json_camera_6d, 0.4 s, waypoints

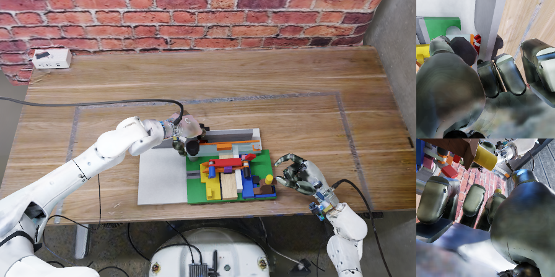R 205 98 1008, -87 -19 -46, 6 88 -48, 29, tips 41 -141 240, 43 -180 240, 32 -140 150, 53 -143 142, 67 -149 120. L -61 21 1133, 2 48 88, 59 -71 38, 63, tips -13 131 242, -13 206 239, 4 149 142, 22 154 132, 41 162 118. Camera 1123, 0 -48 -88
{"right": {"position": [0.205, 0.098, 1.008], "rotation": [-0.492, 0.442, 0.750, 0.058, 0.876, -0.479], "gripper": 0.029, "thumb": [0.041, -0.141, 0.240], "index": [0.043, -0.180, 0.240], "middle": [0.032, -0.140, 0.150], "ring": [0.053, -0.143, 0.142], "little": [0.067, -0.149, 0.120]}, "left": {"position": [-0.061, 0.021, 1.133], "rotation": [-0.806, -0.512, 0.297, 0.592, -0.710, 0.382], "gripper": 0.063, "thumb": [-0.013, 0.131, 0.242], "index": [-0.013, 0.206, 0.239], "middle": [0.004, 0.149, 0.142], "ring": [0.022, 0.154, 0.132], "little": [0.041, 0.162, 0.118]}}

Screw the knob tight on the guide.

{"right": {"position": [0.205, 0.099, 1.008], "rotation": [-0.494, 0.441, 0.749, 0.059, 0.877, -0.478], "gripper": 0.031, "thumb": [0.041, -0.142, 0.239], "index": [0.043, -0.178, 0.239], "middle": [0.032, -0.140, 0.150], "ring": [0.053, -0.143, 0.142], "little": [0.067, -0.149, 0.120]}, "left": {"position": [-0.059, 0.028, 1.133], "rotation": [-0.948, -0.268, 0.171, 0.317, -0.831, 0.456], "gripper": 0.066, "thumb": [-0.013, 0.131, 0.242], "index": [-0.012, 0.205, 0.239], "middle": [0.004, 0.149, 0.142], "ring": [0.022, 0.153, 0.132], "little": [0.041, 0.162, 0.118]}}
